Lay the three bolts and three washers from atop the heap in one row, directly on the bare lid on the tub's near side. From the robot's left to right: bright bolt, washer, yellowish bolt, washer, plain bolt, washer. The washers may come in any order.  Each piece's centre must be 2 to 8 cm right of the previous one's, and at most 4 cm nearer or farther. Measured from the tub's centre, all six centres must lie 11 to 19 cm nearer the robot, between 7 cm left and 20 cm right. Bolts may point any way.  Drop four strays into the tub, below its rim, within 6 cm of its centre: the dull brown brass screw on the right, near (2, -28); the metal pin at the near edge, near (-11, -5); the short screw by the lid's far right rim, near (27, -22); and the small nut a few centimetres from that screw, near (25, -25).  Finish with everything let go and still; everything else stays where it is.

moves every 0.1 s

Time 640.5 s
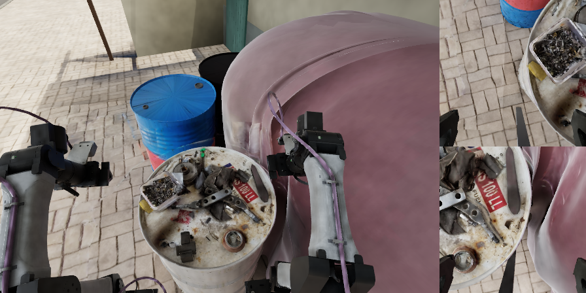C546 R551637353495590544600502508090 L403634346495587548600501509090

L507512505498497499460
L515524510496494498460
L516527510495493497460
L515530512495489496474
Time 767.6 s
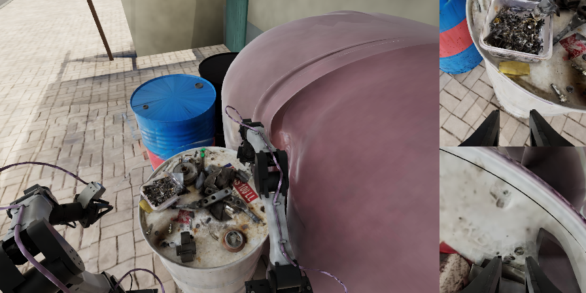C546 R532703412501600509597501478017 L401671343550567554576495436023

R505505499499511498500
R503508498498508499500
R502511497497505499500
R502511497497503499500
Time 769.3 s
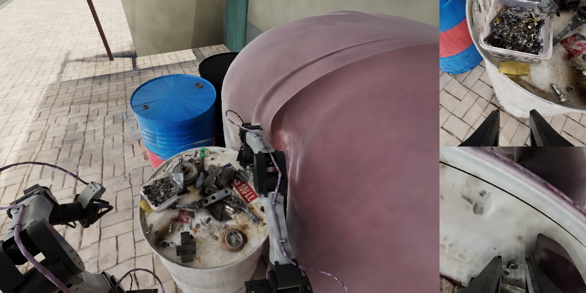C546 R533709410503600504595498470017 L401671343550567554576495436023

R501516495496500499500
R500500500500500500500
hold
R500500500
hold
R500500499500500500495
R500500499500500500495
R500500499500500500494
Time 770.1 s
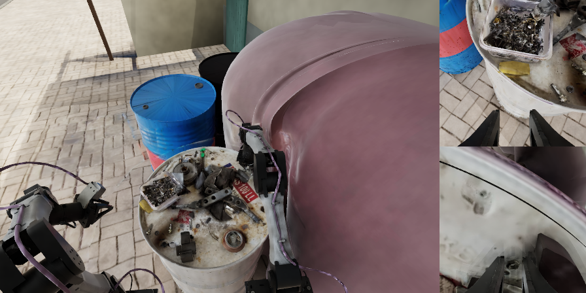C546 R533709411503600505595498470012 L401671343550567554576495436023

R500500498499500500495
R500500498499500500495
R500500498499500500495
R500500499500500500495
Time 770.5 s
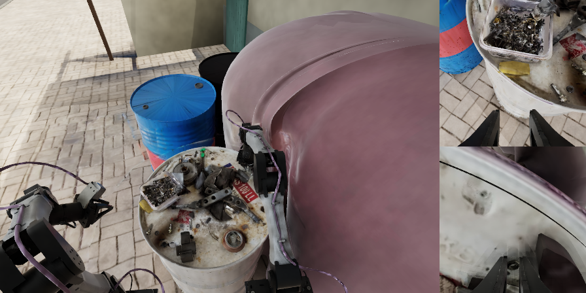C546 R533709411503600505595498470008 L401671343550567554576495436023

R500500499500500500495
R500500499500500500507
hold
hold
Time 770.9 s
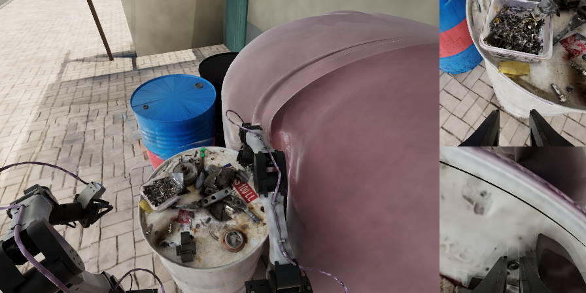C546 R533709411503600505595498470008 L401671343550567554576495436023

hold
R501480491500496500500
R501460484502492501500
R500439479504487501500
